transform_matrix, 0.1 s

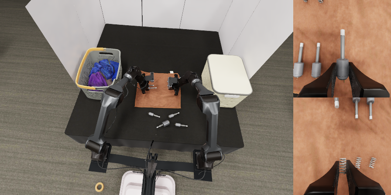R 499 -109 53, 18 46 -87, 98 2 21, 11. L 478 61 62, 8 -37 -92, -99 -9 -6, 21. Camera -198 22 1031, 52 3 -85, 7 -100 0
right matrix: -0.110 0.978 0.175 0.499 0.886 0.017 0.464 -0.109 0.450 0.207 -0.869 0.053; gripper: 0.011
left matrix: 0.061 -0.995 0.084 0.478 -0.924 -0.088 -0.373 0.061 0.378 -0.055 -0.924 0.062; gripper: 0.021

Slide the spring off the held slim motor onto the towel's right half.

right matrix: 0.000 0.996 0.086 0.507 0.862 -0.044 0.506 -0.110 0.508 0.075 -0.858 0.031; gripper: 0.006
left matrix: 0.039 -0.995 0.093 0.504 -0.954 -0.065 -0.291 0.084 0.296 -0.078 -0.952 0.033; gripper: 0.010
